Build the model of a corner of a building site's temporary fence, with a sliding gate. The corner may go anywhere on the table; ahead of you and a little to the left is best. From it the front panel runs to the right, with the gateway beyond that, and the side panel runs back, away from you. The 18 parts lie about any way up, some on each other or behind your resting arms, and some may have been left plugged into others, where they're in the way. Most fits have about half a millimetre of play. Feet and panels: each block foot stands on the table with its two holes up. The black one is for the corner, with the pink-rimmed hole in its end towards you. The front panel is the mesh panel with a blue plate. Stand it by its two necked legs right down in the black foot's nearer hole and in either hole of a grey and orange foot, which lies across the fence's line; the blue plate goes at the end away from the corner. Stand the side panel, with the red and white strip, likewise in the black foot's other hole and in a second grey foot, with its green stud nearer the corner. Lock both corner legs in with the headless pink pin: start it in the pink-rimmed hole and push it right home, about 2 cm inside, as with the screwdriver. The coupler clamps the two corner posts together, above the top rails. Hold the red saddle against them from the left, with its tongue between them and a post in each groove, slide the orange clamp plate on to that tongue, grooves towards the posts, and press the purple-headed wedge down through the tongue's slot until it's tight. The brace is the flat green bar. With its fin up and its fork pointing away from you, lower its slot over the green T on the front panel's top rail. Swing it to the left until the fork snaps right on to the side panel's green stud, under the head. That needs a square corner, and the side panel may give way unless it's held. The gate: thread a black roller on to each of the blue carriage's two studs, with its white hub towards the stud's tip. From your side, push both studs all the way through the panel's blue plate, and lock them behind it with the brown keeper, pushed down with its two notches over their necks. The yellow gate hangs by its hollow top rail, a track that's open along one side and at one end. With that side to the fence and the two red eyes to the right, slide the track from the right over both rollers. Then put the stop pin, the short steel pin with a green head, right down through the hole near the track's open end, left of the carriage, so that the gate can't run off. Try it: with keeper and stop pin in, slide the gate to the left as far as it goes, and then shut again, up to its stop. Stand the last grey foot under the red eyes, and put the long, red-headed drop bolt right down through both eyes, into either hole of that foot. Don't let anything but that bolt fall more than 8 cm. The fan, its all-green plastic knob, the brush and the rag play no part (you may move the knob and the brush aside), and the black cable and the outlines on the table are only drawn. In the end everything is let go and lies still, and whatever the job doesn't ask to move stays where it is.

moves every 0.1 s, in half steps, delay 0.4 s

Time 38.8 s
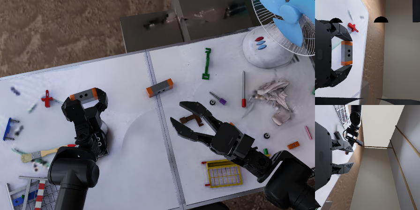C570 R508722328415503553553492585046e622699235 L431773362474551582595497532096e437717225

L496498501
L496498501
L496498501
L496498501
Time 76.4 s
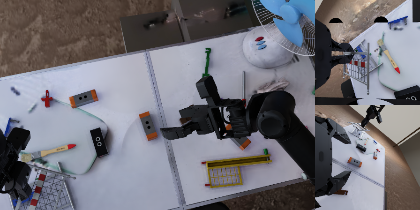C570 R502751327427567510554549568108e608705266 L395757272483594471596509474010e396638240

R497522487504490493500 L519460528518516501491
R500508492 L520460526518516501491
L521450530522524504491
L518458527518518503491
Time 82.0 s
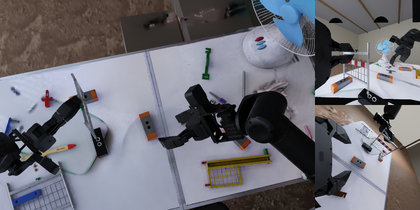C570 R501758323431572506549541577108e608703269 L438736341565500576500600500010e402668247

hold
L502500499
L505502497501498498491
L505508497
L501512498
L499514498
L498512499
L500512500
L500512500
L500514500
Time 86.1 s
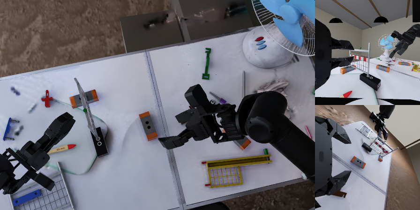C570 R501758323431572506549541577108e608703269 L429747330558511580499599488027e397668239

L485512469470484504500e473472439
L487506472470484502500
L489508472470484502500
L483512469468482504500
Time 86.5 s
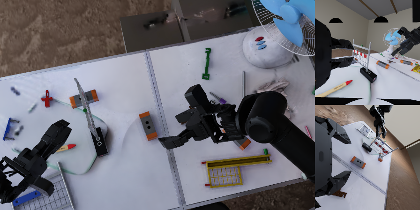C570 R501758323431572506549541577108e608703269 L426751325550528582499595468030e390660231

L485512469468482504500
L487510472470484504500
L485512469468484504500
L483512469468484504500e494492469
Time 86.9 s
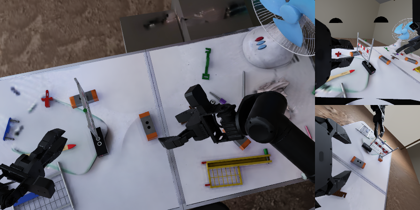C570 R501758323431572506549541577108e608703269 L422754318538549579501585447030e386654220

L485512471470484504500e496496474
L486510474472484503500
L488508474472484503500
L486510474470484504500
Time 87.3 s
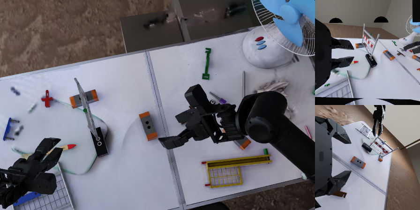C570 R501758323431572506549541577108e608703269 L418758311527568568506569428030e384650214

L487512472470486504500
L489510479476488504500
L490508485481490503500
L493506486483492502500
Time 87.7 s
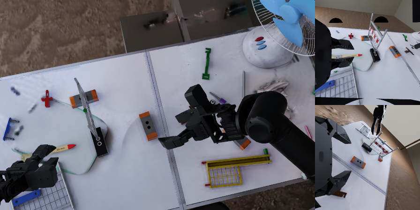C570 R501758323431572506549541577108e608703269 L414762305517582554514552416030e384649211

L491506487482492504500
L485510477476488504500
L482512473470484504500e508498533
L485508486481490503500
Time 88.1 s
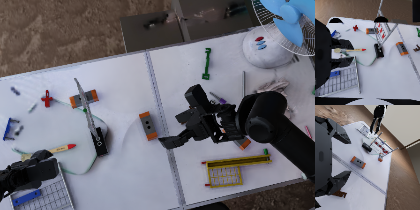C570 R501758323431572506549541577108e608703269 L412764299511591540521537410030e385647215

L490508489484492504500
L489512480481488503500
L490510483481490503500
L492506492489494501500
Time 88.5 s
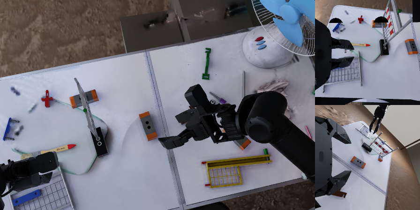C570 R501758323431572506549541577108e608703269 L409767294505597525529522407030e386645220

L493504494491496502500
L492506490489494501500
L494504492489494501500
L494504492489496501500
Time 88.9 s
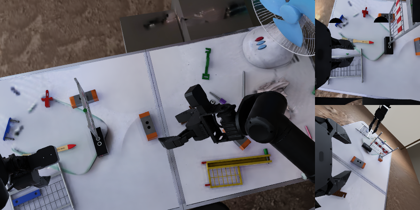C570 R501758323431572506549541577108e608703269 L407768291502599513534512407030e387645225

L496504493489496501500
L494506492491494502500
L495504495493496502500
L497502497
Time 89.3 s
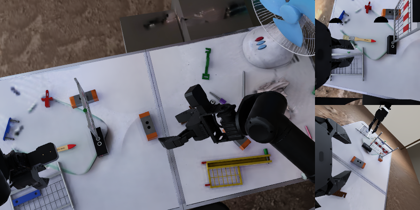C570 R501758323431572506549541577108e608703269 L406769289501600506538505408030e388645228

hold
hold
hold
L502516501
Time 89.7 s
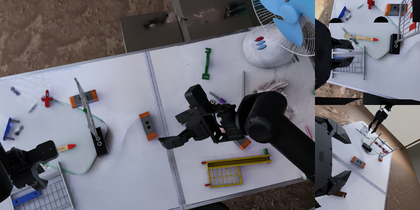C570 R501758323431572506549541577108e608703269 L405770287500600501540501408030e389645230

L503528503
L504530501
L503520503
L503516503
L501514502
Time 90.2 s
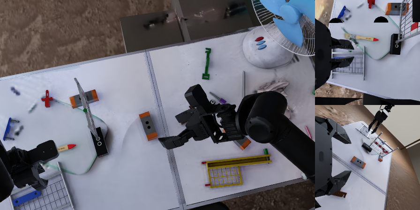C570 R501758323431572506549541577108e608703269 L405772288499600500540500409030e390646231

L502514501
L501510502
L501510502
L501510502
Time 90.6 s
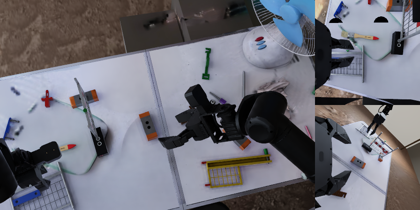C570 R501758323431572506549541577108e608703269 L405776288499600500540500409030e391649233

L501512502
L501508502
L501504502500502500470
L501500502500502500470
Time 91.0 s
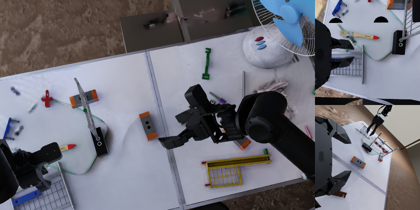C570 R501758323431572506549541577108e608703269 L405779288499600500540500409030e391650234

L501500502500500500478
L500500500500500500491
L500500500500500500491
L500500500500500500491
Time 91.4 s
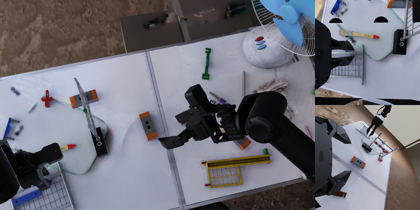C570 R501758323431572506549541577108e608703269 L405780288499600500540500408016e391651235

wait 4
R500468506502500515460 L502474501
R503436513502500532460 L501450502
R511428520503500536460 L525430521504496485491
R514430518503500534460 L549424534506494470491
R512428516503500534460 L563422544506492462491
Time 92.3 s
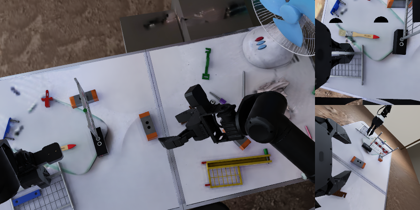C570 R500757323429570506548542577106e609703269 L406779287499600499540500408010e391650234

R510426515503500536462 L566420548506492462491
R510428515503500536475e509506465 L561422549508492463491e490510477
R512432518501502535488e500512467 L561422549508492463491e491516479
R509430519500502537500 L564424546506490460491
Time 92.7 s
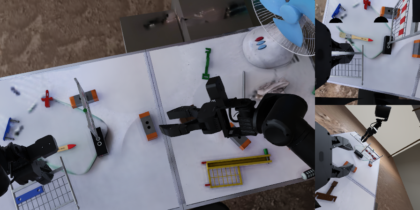C570 R501741326414550506535551578056e616699264 L413767291514599500542495410010e389646230

R509428519502500538500 L566424547506490460491
R509428519503502536500 L562424546506492462491
R509426521501502535500 L561424543506492462491
R509426519500500537500 L563424544506492462491
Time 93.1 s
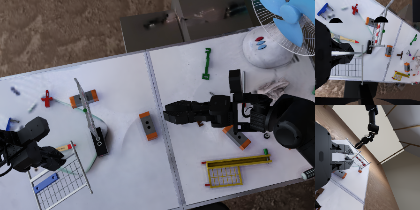C570 R502725329403525506520557580025e618700258 L426751299540592505545486412010e388647226

R509424521502500538500 L563426542504492462491
R509424521502502538500 L565424544504492462491e502526507
R507424520503502536500 L565424544506492462491e502530507
R507422520504500538500 L565422542506492460491
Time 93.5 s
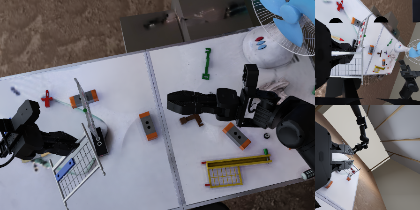C570 R503710331400499505504559581024e616703255 L440736308563577512545476414010e388648226

R508418523504500538500 L563424542506492460491
R504452516500500523500 L557434536505492466491
R498484506500500508500e482512499 L548444531503494472491
Re488508497 L543450526503496474491
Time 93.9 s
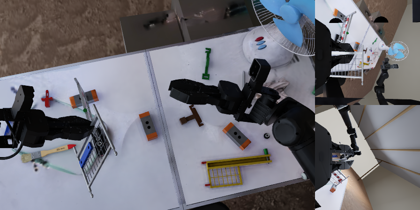C570 R505694335404472505488556582024e610707255 L453720316581556518542466416010e388652228

L544448528505496474491
R503498503 L544448528505494474491
L542448528505494474491e510530511
L543450526503494474491e511532511
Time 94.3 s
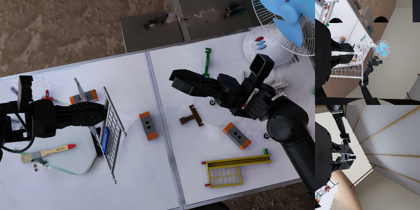C570 R505686337409460504480553582024e605710256 L464707323591535524538459417010e390656230

L547446527503494472491
L545446524503496474491
L545448524503496474491
L545446526505494472491
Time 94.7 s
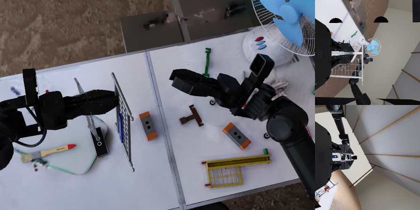C570 R505686337409459504480553583024e605710256 L472697329594518528533454418010e392660233

L541452523505496474491
L527470513502498484491
L519474513501498488491
L519472515501496488491
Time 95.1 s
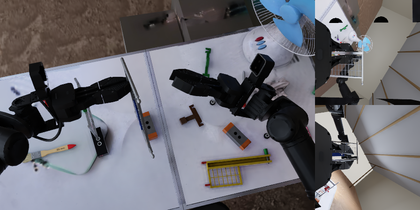C570 R505686337409459504480553582024e605710256 L481687334595499532528450418010e394664237

L521472514503498488491e513522507
L516476508503498490491e511522505
L512480509501498490491
L511484507502498492491
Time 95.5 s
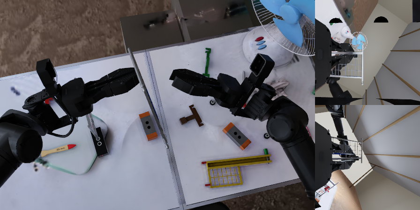C570 R505686337409459504480553582024e605710256 L487681338593488534523448418010e397668240

L509486504502498494491
L505488505502498494491
L507486504
L509488504502500494491
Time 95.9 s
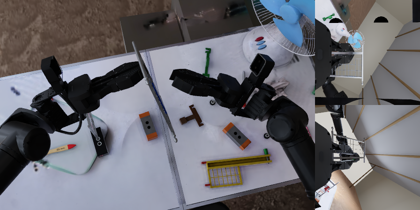C570 R505686337409459504480553582024e605710256 L490677340592481535521447418010e399671241

L505486505
L503492503
L499492502
L499494502
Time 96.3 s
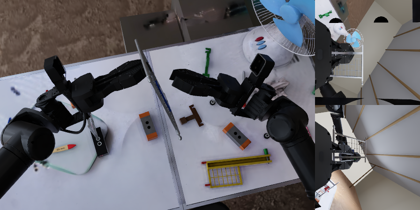C570 R505686337409459504480553582024e605710256 L492675340591478536520447418010e400672242

L499494502
L499494502
L499494502
L499494502
L499496502
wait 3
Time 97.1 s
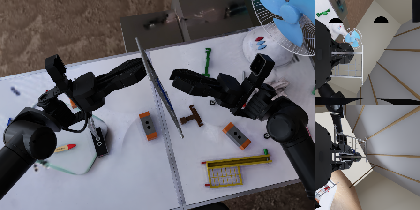C570 R505686337409459504480553582024e605710256 L492674341590477536519447418010e400672243

R484494500
R471488501
R466486495
R477490494
R479492494
R480492497
R483492495
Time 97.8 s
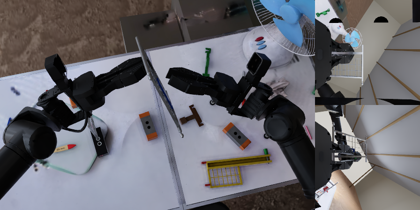C570 R502685337409459505481553582024e603711256 L492674341590477536519447418010e400672243

R486494496
R486496496
R486494496
R486494496
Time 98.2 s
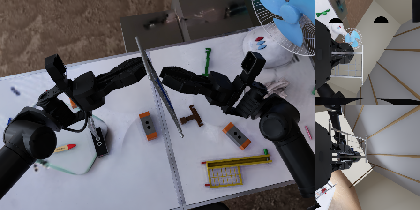C570 R499683337409459505481553582024e601712257 L492674341590477536519447417010e400672243

R486494496
R490498497500498500476
R493498496500498500476
R497500497500500500484
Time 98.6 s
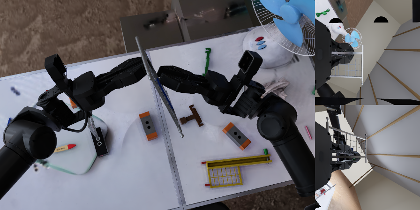C570 R497682337409459505481553582024e600712258 L492674341590477536519447417010e400672243

R497502497500500500491
R497502497500500500491
R497502497500500500491
R499502498
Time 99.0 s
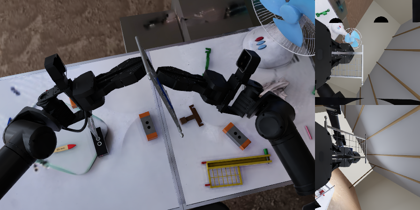C570 R496681337409459504480553582010e600712259 L492674341590477536520447418010e400672243

R499502498
R499502498
R499502498
R499502498
R499502498
R499502498
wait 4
L501500498500500500514
L501500498500500500512
L500500500500500500510
R503496503 L497502503
R503496505 L497502503
R503496505
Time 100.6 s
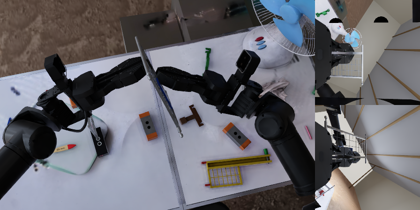C570 R495682337409459504480553582010e599712258 L492674341590477536519447417014e400672243

R503496503
R503496503 L483506495
R503496505 L470508488
R503496505 L466512489
R503496503 L484510492
R503496503 L487510493
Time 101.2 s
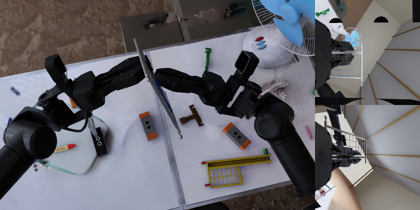C570 R495682336409459504480553582010e599712258 L492674341590477536519447417020e400672242

R503496505 L484508492
R503496503 L484508492
R503496503 L487508493
R503496505 L489508493
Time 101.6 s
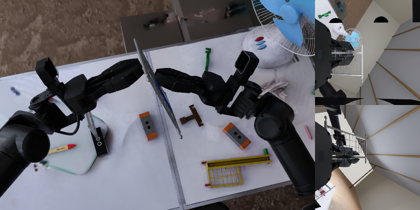C570 R495682336409459504480553582010e599712258 L487675339590476536519447417020e398672240

R503496505 L489508495
R503496503 L489508495
R503496503 L489508495
R503496503 L493508496
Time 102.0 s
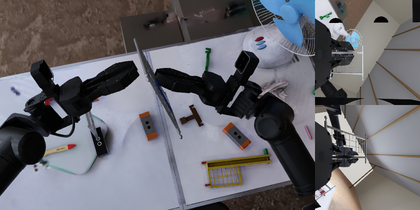C570 R495682336409459504480553582010e599712258 L484675338590476536519447417020e397672238

R503496503 L497506497
R503496505 L499506498
R503496503 L499504498
L501504498
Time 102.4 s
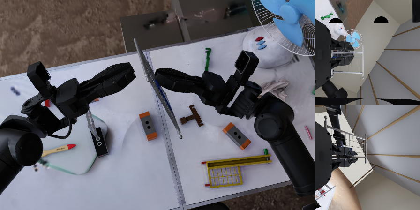C570 R495682336409459504480553582010e599712258 L482676337590476536519447417020e397672237

L501504498
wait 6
R494510498509504496491 L490526485498500508500
R491518496520506493491 L481550470498500516500
R486524490523506492491 L476558467497500518500
R486528490521506491491 L479556463497500518500
R486530490521508491491 L477556463497500520500
